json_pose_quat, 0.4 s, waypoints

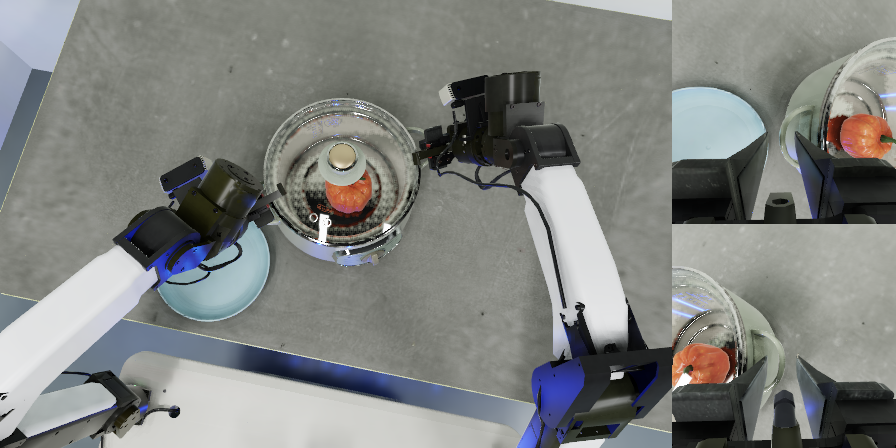R 487 -97 121, 30 46 -84, 52 -81 -26, 29. L 325 163 125, 43 -2 -90, 53 -80 27, 28. Camera 168 -6 813, 23 5 -97, 19 -98 0
{"right": {"position": [0.487, -0.097, 0.121], "rotation": [0.194, -0.928, -0.237, -0.210], "gripper": 0.029}, "left": {"position": [0.325, 0.163, 0.125], "rotation": [0.080, 0.927, 0.305, 0.205], "gripper": 0.028}}

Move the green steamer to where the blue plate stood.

{"right": {"position": [0.495, -0.088, 0.104], "rotation": [0.193, -0.929, -0.233, -0.211]}, "left": {"position": [0.334, 0.160, 0.102], "rotation": [0.081, 0.928, 0.301, 0.205]}}
